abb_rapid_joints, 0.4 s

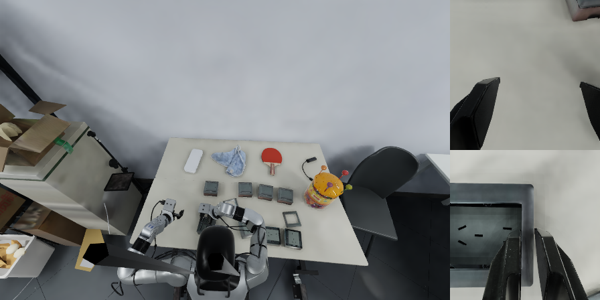R joints -86 -21 62 7 58 68 18, 263 81 58, 5 47 -88, 99 -14 -2, 9. L joints 13 85 25 -24 -86 42 2, 280 250 111, 71 -20 -67, -26 -97 0, 68. Camera -80 -26 1033, 65 3 -76, 5 -100 0
T_ROB_R: MoveAbsJ [-86.4,-21.3,62.0,6.6,57.9,68.0,18.3], vmax, fine, tool0;
T_ROB_R: g_MoveTo 9.0;
T_ROB_L: MoveAbsJ [13.3,84.6,25.3,-24.1,-86.3,42.0,2.3], vmax, fine, tool0;
T_ROB_L: g_MoveTo 67.7;

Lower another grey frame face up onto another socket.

T_ROB_R: MoveAbsJ [-86.0,-21.4,62.1,6.5,57.8,67.8,18.2], vmax, fine, tool0;
T_ROB_R: g_MoveTo 4.3;
T_ROB_L: g_MoveTo 68.2;
